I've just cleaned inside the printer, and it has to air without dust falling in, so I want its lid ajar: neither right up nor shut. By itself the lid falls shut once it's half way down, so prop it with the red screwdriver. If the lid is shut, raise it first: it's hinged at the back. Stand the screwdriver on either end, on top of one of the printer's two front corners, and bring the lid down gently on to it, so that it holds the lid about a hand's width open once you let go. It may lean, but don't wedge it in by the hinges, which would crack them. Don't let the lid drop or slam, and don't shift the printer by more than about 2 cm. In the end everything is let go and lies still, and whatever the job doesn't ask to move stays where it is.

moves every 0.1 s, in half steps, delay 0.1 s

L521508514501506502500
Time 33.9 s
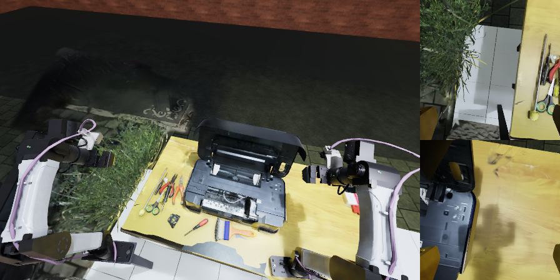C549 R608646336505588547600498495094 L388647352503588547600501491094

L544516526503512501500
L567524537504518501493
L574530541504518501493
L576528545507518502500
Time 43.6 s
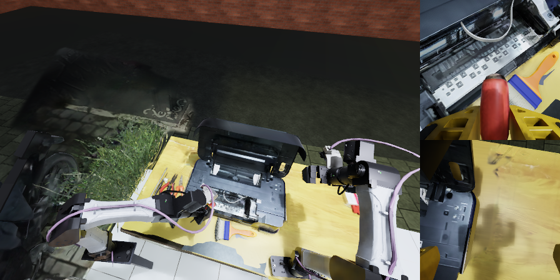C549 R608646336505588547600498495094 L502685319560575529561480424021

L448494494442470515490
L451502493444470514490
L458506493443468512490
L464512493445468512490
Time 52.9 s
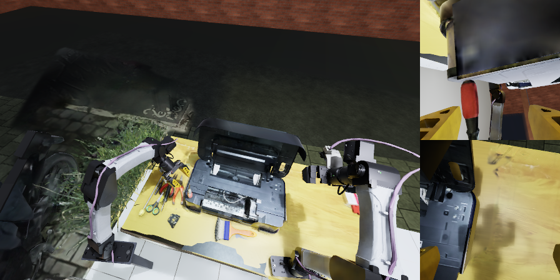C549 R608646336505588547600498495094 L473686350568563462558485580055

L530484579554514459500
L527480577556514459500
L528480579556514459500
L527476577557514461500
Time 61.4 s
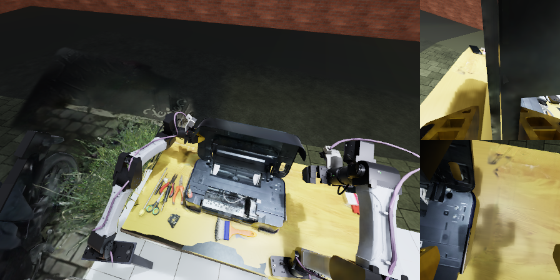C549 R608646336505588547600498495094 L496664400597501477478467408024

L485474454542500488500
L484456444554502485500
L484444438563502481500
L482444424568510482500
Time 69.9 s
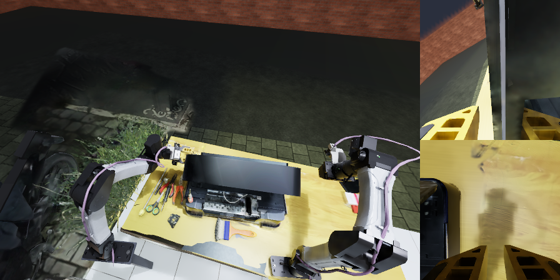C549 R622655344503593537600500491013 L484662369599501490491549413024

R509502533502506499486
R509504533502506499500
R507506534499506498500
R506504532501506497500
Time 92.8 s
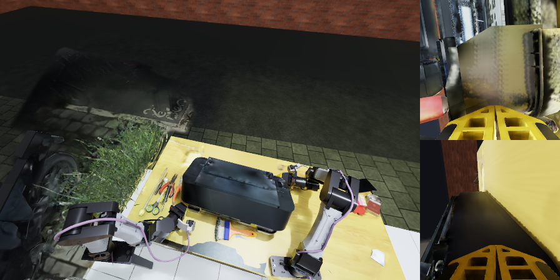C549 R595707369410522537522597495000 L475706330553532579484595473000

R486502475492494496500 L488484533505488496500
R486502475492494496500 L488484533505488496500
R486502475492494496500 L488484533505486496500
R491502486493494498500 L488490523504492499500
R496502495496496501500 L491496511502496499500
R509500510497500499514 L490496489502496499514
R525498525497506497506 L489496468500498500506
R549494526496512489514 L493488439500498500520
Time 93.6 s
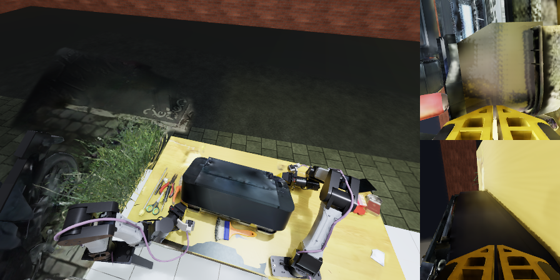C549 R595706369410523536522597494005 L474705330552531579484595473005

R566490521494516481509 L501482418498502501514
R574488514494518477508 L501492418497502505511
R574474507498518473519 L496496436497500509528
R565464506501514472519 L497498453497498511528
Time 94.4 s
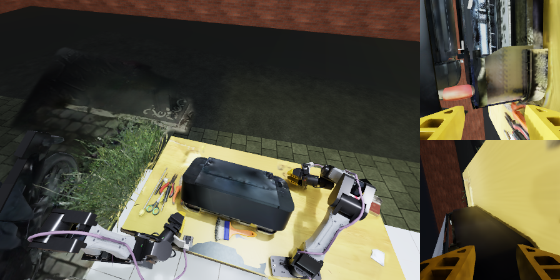C549 R610703370419538546532593481037 L474698313552528581488596475049

R530478503503506484509 L505508490499504509500
R528476503506506485500 L509504489498506507500
R528476503506506485500 L511504488497506505500
R528476503506506485500 L513502487497506505500
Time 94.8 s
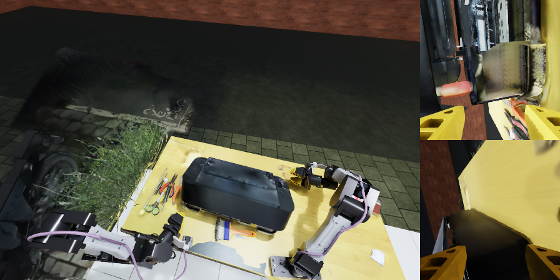C549 R613701369422541547535591478049 L473698313550528582487596475049

R524478503504504486500 L511502488497506503500
R520482504506502487500 L510504491497506503500
R515484506505502490500 L504504494
R513484508508502491500 L505504496
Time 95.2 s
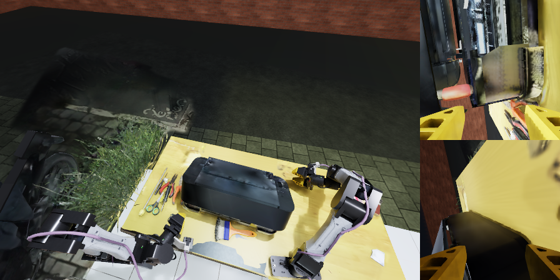C549 R615700368424544548537590477049 L473698312551529581485596475049

R513482508508502491500 L505500496
R513482508508500491500 L504500499
R511484509508500491500
R509490508506500494500
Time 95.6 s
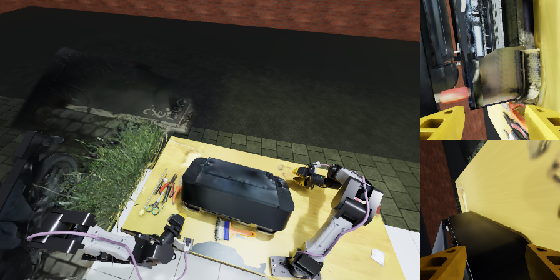C549 R616699369425545549538589477049 L474699312552531580484595474049

R503496503505500496500
hold
hold
hold
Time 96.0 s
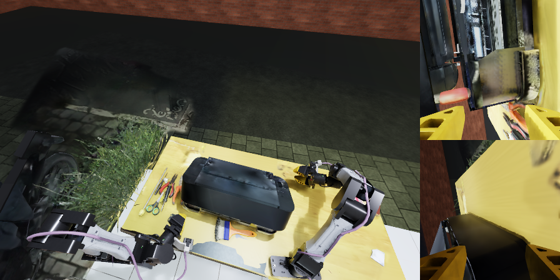C549 R617698369426545550540589479049 L474699311552531579484595474049

hold
hold
hold
R499504496
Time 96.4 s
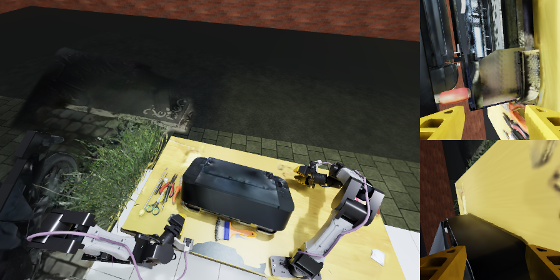C549 R617698370426545550541589480049 L474699311553531579484595474049

R499502496
R499502498
hold
hold
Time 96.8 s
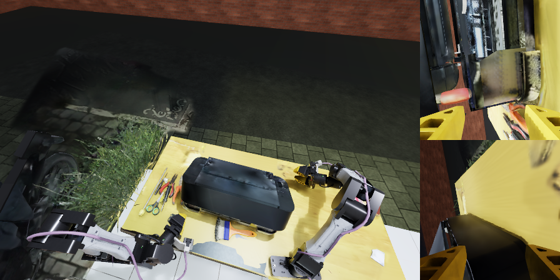C549 R617698369426545550540589479049 L474698311553530579484595474049

hold
hold
hold
hold
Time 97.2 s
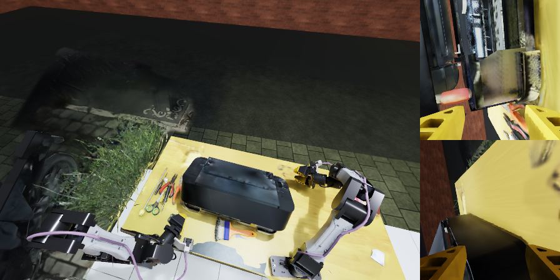C549 R617698369426545550541589480049 L474698311553530579484595474049

hold
hold
hold
hold
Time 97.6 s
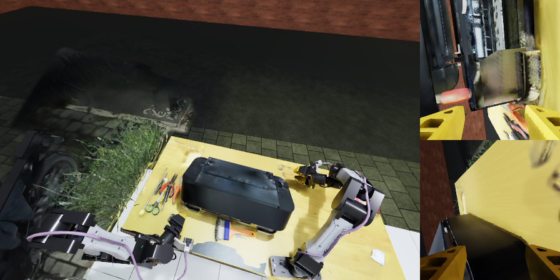C549 R617698369426545550541589480049 L474698311553530579484595474049

hold
hold
hold
hold
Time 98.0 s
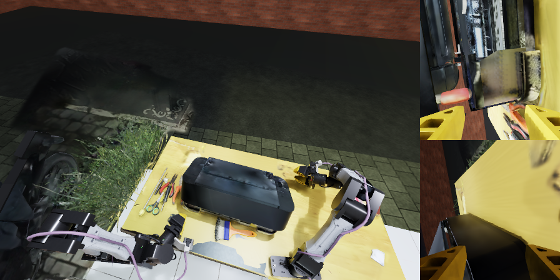C549 R617698369426545550541589480049 L474698311553530579484595474049

done
